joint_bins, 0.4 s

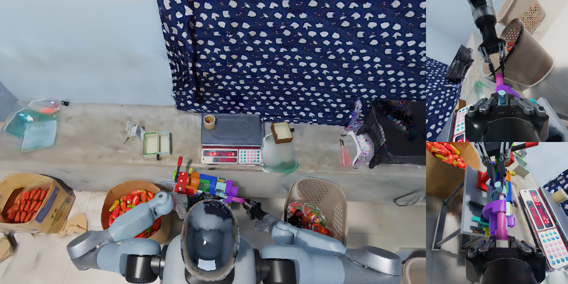R joints -54 8 -30 130 2 -15 14, 344 -152 50, 66 49 -57, 73 -21 66, 24. L joints 46 -36 18 -115 24 -20 21, 334 -36 87, 22 -90 -37, -51 22 -83, 18. Camera -88 -12 1334, 52 2 -85, 4 -100 0

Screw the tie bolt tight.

157 126 149 121 181 127 46 0 128 128 128 128 128 128 128 44
